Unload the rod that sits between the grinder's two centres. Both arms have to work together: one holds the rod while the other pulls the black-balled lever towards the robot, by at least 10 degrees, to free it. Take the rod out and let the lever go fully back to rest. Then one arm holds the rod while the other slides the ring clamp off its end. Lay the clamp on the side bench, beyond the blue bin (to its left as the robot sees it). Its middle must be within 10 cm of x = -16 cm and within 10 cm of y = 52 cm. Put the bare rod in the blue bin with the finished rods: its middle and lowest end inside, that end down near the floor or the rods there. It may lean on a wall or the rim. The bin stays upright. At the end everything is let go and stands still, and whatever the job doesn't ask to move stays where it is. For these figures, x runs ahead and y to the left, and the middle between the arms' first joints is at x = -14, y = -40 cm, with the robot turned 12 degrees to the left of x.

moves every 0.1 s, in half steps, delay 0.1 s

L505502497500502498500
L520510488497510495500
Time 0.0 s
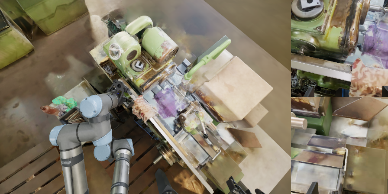C574 R615686192530588537578499438088 L472684305528588539580502440087

L544522473492520489500
L570534453488532482500
L598542431484544473500
L625546410480556463500
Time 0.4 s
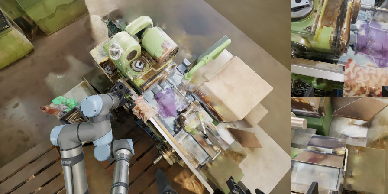C574 R615686192530588537578499438088 L475686304532588536577498436087

L645544389480564453500
L660534374480568443500
L670518362482568430500
L672498359484564422500
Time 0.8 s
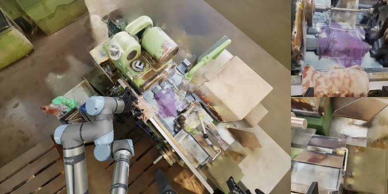C574 R615686192530588537578499438088 L490692293552583519558482421087

L666476363489558413500
L657456377493546405500
L642440396496534401500
L623428420498518400500
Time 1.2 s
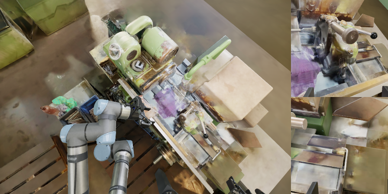C574 R615686192530588537578499438088 L511692276578562496525462411087

L602424449501502404500
L579428478502486410500
L558438505504472420500
L538454529504462430500
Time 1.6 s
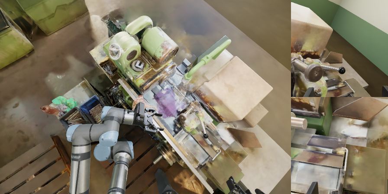C574 R615686192530588537578499438088 L526683266596525489501456410087

L520472547503454442500
L506490558503450454500
L494508562502448467500
L486520562502450477500
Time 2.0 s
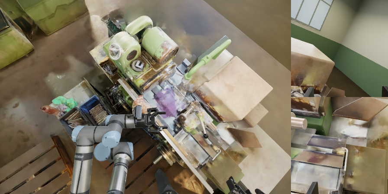C574 R615686192530588537578499438088 L531678269600496504502457410087

L482528555499454486500
L483530546498462492500
L484526534499472496500
L490518520500482498500
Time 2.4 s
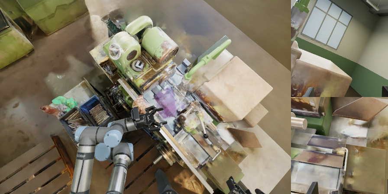C574 R615686192530588537578499438088 L529680277596486525517456412087

L494512511500490500500
L497506505
hold
hold
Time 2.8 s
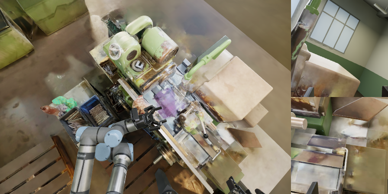C574 R615686192530588537578499438088 L528682279594486531522456413087

hold
hold
L501498506495498497500
L507494523482496493500
L514490550465494489500
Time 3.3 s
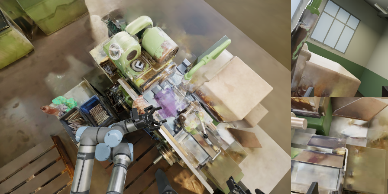C574 R615686192530588537578499438088 L528682279594486531522455413087

L527494584442490483500
L542508618420486479500
L562534645402482479500
L581574661388476482500
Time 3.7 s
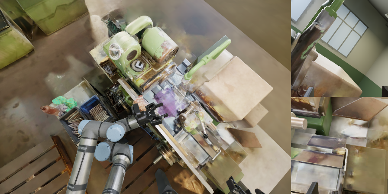C574 R615686192530588537578499438088 L531681288592487538522437426087

L601620665379470488500
L617666656377464496500
L596644613406472500500
L600672594412470508500
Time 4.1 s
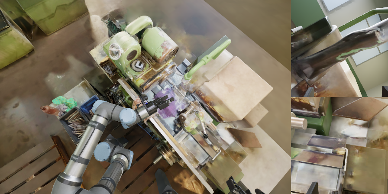C574 R615686192530588537578499438088 L541692307586503550523409467087

L600692570417468513500
L602710553420466518500
L595714536429466520500
L582694520441468522500
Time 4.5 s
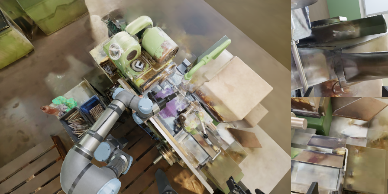C574 R615686192530588537578499438088 L552711317580523555528404500087

L561652508457476519500
L539602502474484513500
L522560500485490507500
L512532500493496504500
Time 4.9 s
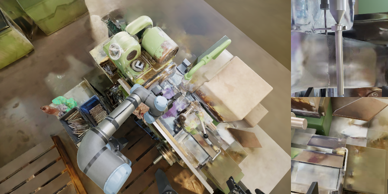C574 R615686192530588537578499438088 L561734319570544557534410527087

L506516501
L504508501
L502504500
hold
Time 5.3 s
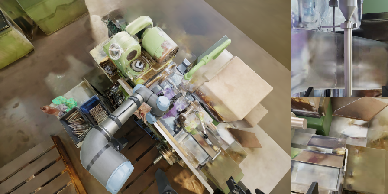C574 R615686192530588537578499438088 L562737319568546557535411529087

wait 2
R498504513496494501500
R491512547486480501500
R481528598472458504500
R468548655456432507500
R451576704445410509500
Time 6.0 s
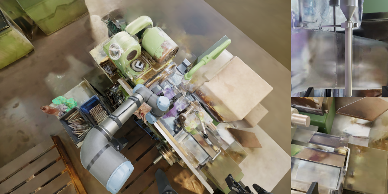C574 R614687197527590534583496444088 L562737319569546557535411529087

R433604738437394513500
R442590691449414512500
R433606693450412514500
R426614682454414515500
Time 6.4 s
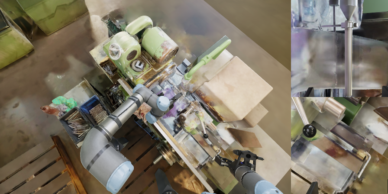C574 R609695219514597521597491476088 L562737319569546557535411529087

R424618670456418517500
R434604640464432515500
R452574595476454511500
R471546557485472507500
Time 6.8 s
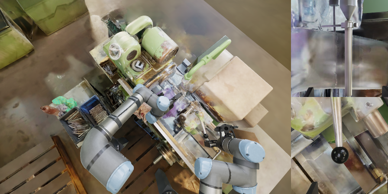C574 R600710242502600504599497515088 L562737319569546557535411529087

R484524530493486504500
R493512514496494503500
R495506507
R499502504
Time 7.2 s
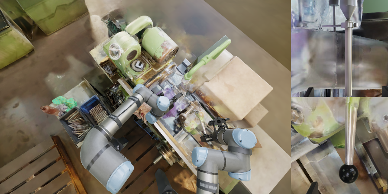C574 R597714247500600500597500523088 L562737319569546557535411529087

hold
hold
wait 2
R500508500500500500460 L505502505502500498460
R500516500500500500460 L510506508502500498460
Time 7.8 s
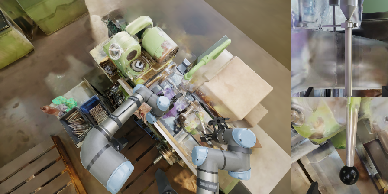C574 R597714247500600500597501523088 L562737319569546557535411529087

R500516500500500500460 L510504510502500498460
R498520500 L513506512503500495490
R498522500500500500470 L515506513503500495460
R498520500500500500485 L515504513503500495460
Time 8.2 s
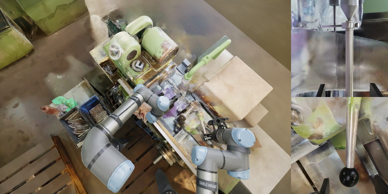C574 R597716247500600500597501523055 L563738320569545557534411529054

R498522500 L515506513503500495471
R498522500 L515506513503500495472
R498522502 L515504513503500495481
R496518503 L513504512504500497494
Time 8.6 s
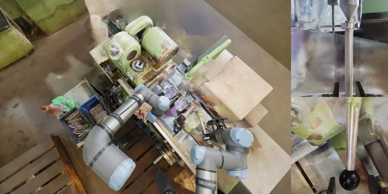C574 R597718247500600500597501523046 L565738321570543558533410528025

R496518503 L512502510
R496516501 L510502508504500497500
R496516501 L510502508
R498514500 L508502509
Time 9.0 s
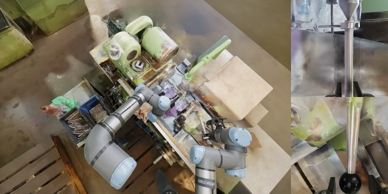C574 R597720248500600500597501523046 L566739322570542558532409527019

R498512500 L507502507
R498512500 L507502507
R498512500 L507500507502500498500
R498512500 L507500507
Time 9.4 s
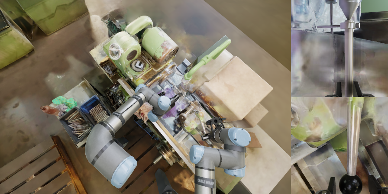C574 R597721248500600500597501523046 L567740323570541558531409526019

R498512500 L505500507
R498510500 L505500505
R496510501 L505500505502500498500
R496510501 L507500505
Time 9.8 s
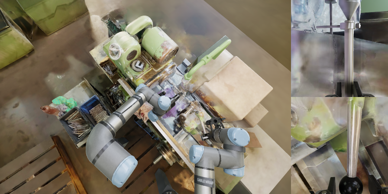C574 R597722248500600500597501523046 L567740324570540559531408526019

R496510501 L507500505
R498508500 L507500505
R498506500 L507500505502500498500
R498504500 L505500505
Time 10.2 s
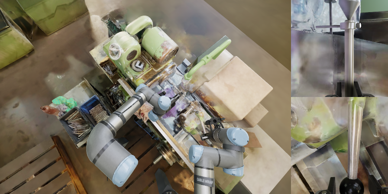C574 R597723248500600500597501523046 L568740324571539559530408525019

R498504500 L505500505
L503500504
hold
hold
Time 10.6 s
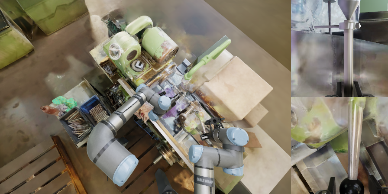C574 R597723248500600500597501523046 L568740325571538559529408525019

hold
hold
R500500500500500500460 L500500500500500500481
R502500500500500500460 L500498500500500500481
R502498500500500500460 L500498500500500500481
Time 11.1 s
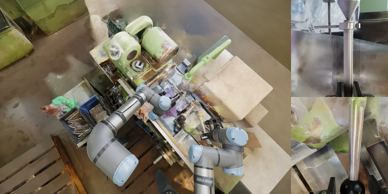C574 R596724248499600500597501523046 L569740325571538559529408525019

hold
R502498500500500500466 L500500500500500500488
R502498500500500500469 L500500500500500500488
R502498500500500500469 L500500500500500500488
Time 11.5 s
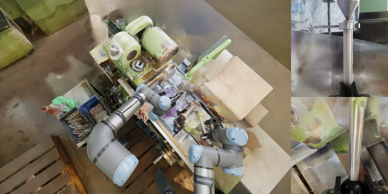C574 R596724248499600500597501523032 L569740325571538559529408525011

R502498500500500500469
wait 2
R494498499500506500490
R485498497500512500490
R475498497500520500490
R464498495500526500490
R469498496500522500490
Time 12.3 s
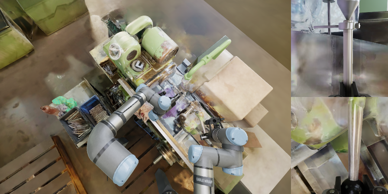C574 R595724248499600499598501519032 L569740325571538559529408525011

R467498496502522500490
R467498498502522500490
R469498498502520500490
R469498500502520500490
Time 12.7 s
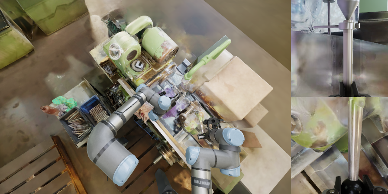C574 R592724247499600499600501510032 L569740325571538559529408525011

R469498500500520500490 L502500498
R469498500500520500490
R474498501500516500490
R476498501500516500490 L504500497
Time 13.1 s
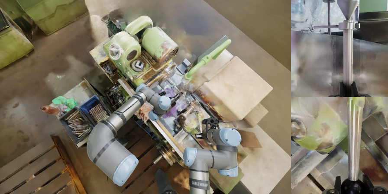C574 R589724247500600499600500501032 L569740325571538559529408525011

R476498503502514500490 L503500495
R478498502502514500490 L503500495
R480498502502510500490 L503500495
R484498503502508502490 L503498495
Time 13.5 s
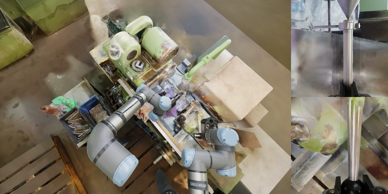C574 R587724247500600499600500495032 L569740325571538559529408525011

R488498502 L499498494
R490498502 L496496493
R492498502 L493494493
R492498502 L493492493
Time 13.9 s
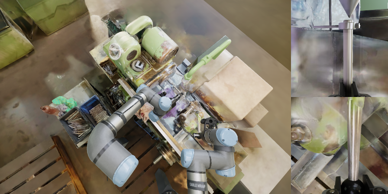C574 R586724247500600499600500492032 L569740324571538559529408525011

R492498502 L493492493
R494498501 L493492493
R494498501 L493492495
R494498501 L493492495
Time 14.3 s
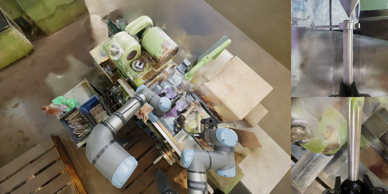C574 R586724247500600500600500492032 L568740323571538559529408525011

R494498501 L493494495
R494498501 L493494495
R494498501 L493494495
R494498501 L493494495
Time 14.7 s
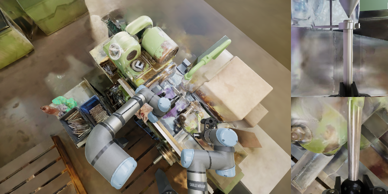C574 R586724247500600500600500492032 L567740322571539559529408525011

R494498501 L493492495
R494498501 L493492495
R494498501 L493492495
R494498501 L493492495
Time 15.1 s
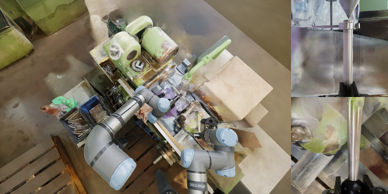C574 R586724247500600500600500492032 L567739322571538559529408525011

R494498501 L495494497
R494498501 L498494498
R494498501 L498496500
R494498501
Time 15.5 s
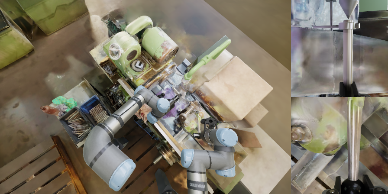C574 R586724247500600500600500492032 L566739321571538559529408525011

R494498501
R494498501
R494498501
R494498501
R494498501
R494498501
R494498501
R494498501
R494498501 L497496496
R494498501 L493494493
R494498501 L482474481496500509490
R494498501 L470456471491500518490
R494498501 L459436459491500524490
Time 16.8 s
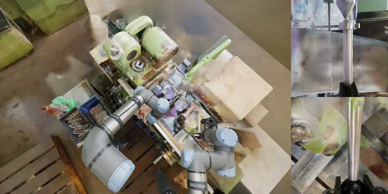C574 R586724247500600500600500492032 L565737320571539559530408525011

R494498501 L451422451489502527490
R494498501 L440414435493506524490
R494498501 L432408424496510519490
R494498501 L420402408500516510490
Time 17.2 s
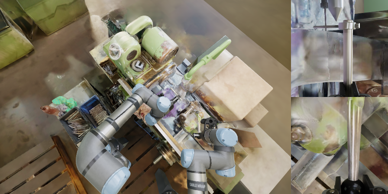C574 R586724247500600500600500492032 L559729315567548557539413528011

R494498501 L412398397503522504490
R494498501 L408400386506526499490
R494498501 L406400378507528495490
R494498501 L428424404505522495490
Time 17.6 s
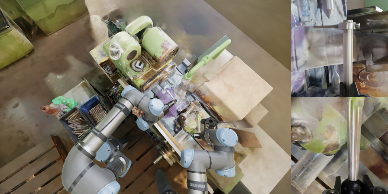C574 R586724247500600500600500492032 L549716303570550551544413524011

R494498501 L432426397505524495490
R494498501 L436424393505526493490
R494498501 L434418376507532493490
R494498501 L432412365506536491490
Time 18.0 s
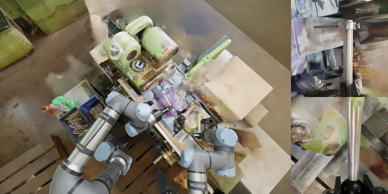C574 R586724247500600500600500492032 L540707291576547545544412517011

R494498501 L432408355506538491490
R494498501 L449430388505530493490
R494498501 L451428385505530493490
R494498501 L457434398505522495490
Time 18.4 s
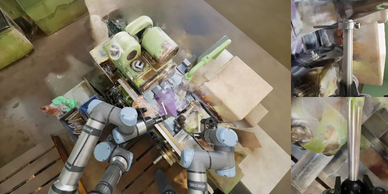C574 R586724247500600500600500492032 L533696275583543534543410508011

R494498501 L458436404503514495490
R494498501 L469452429502508498490
R494498501 L480468453
R494498501 L489482474
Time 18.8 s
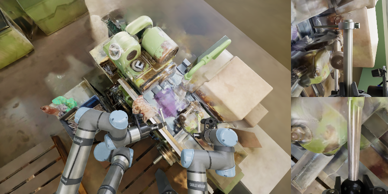C574 R586724247500600500600500492032 L528689264587541529542409504011

R494498501 L495492487
R494498501 L499496494
R494498501
R494498501
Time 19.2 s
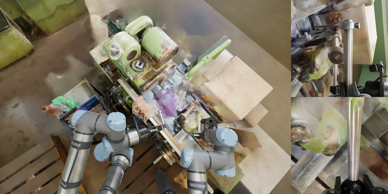C574 R586724247500600500600500492032 L527687262587541529542409504011

R494498501
R500498502500492500515
R505498503500486502515
R517500503500478502515
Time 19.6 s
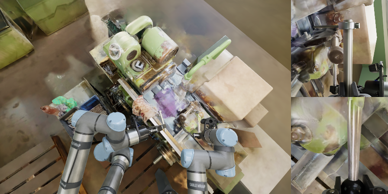C574 R586724247500600500600500493032 L527687261587541529542409504011

R525500503500472502515
R531500504502470502514
R535500503502468500500
R536500505502468500500
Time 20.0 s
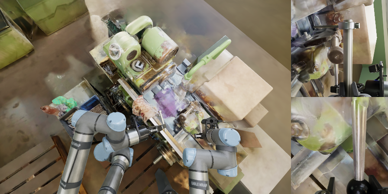C574 R589724247499600499600501503047 L527687262587541529542409504011

R536500505500468500500
R534500505500472500500
R530500506500476500500
R522494506500480502500
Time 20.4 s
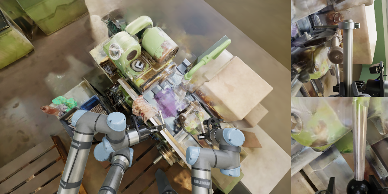C574 R593724248500600500599500516047 L527687262587541529542409504011

R515490505500486502500
R509470504500490502500
R507452503
R502416502
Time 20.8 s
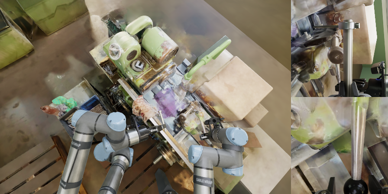C574 R595723248499600500597501522047 L527687262587541529542409504011

R500384500
R500358500
R500338498
R500340498
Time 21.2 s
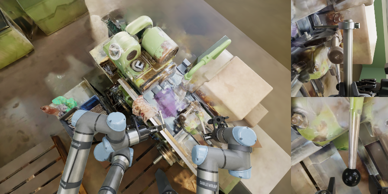C574 R596713249499600499597501524047 L527687262587541529542409504011

R500346498
R500386498
R500426498
R500458500
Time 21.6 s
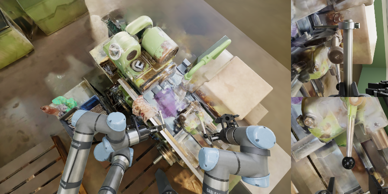C574 R596692248499600500597501524047 L527687262587541528542409504011

R498480500
R498490500
R498496500
hold
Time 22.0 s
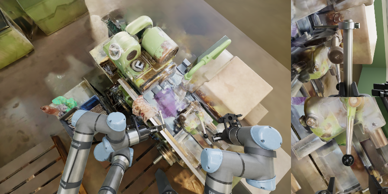C574 R596689248499600500597501524047 L527687262587541528542409504011

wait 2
R483496516
R437488551504500499500
R367476600506498499500
R284464643508496498500
R307468624508496498500
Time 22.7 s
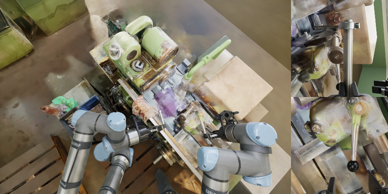C574 R589687254499600501597501524047 L527687262587541528542409504011

R248462636508496500500
R307472596506498501500
R253468599508496500500
R310476571506498501500
